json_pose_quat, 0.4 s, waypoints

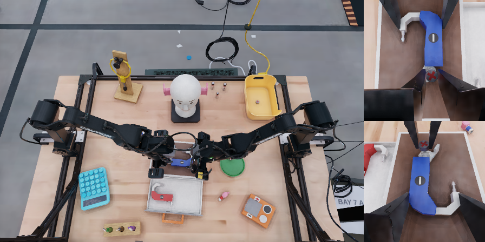R -41 -33 59, 5 71 -71, 100 -7 -1, 64. L -50 52 80, -3 -42 -91, -100 7 0, 15. Camera -308 -17 1031, 40 2 -91, 1 -100 -1
{"right": {"position": [-0.041, -0.033, 0.059], "rotation": [0.264, -0.678, -0.627, -0.278], "gripper": 0.064}, "left": {"position": [-0.050, 0.052, 0.080], "rotation": [0.158, 0.665, -0.715, 0.148], "gripper": 0.015}}

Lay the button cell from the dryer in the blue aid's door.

{"right": {"gripper": 0.023}, "left": {"position": [-0.048, 0.051, 0.072], "rotation": [0.160, 0.665, -0.714, 0.148], "gripper": 0.000}}
